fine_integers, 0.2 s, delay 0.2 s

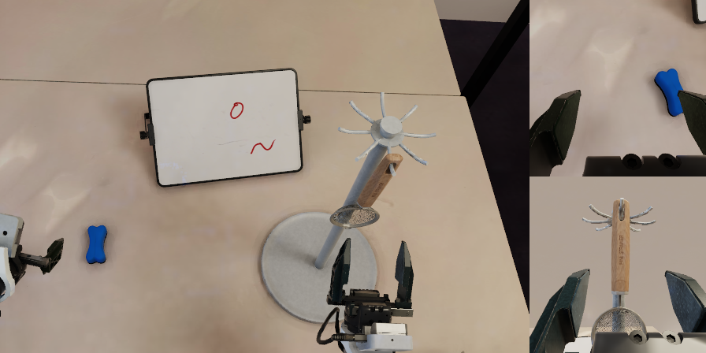R 272 -185 318, 76 -3 65, -3 -100 -1, 64. L 379 288 93, 81 -19 -55, -22 -98 2, 81. Camera 10 22 917, 51 -11 -85, -3 -99 11
27203,-18513,31806,13075,-336,28307,6431,37944,28833,9280,26500,-2737,14230,8101

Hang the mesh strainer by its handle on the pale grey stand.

27107,-18337,31920,13023,-174,28344,6520,37945,28815,9280,26497,-2734,14228,8180
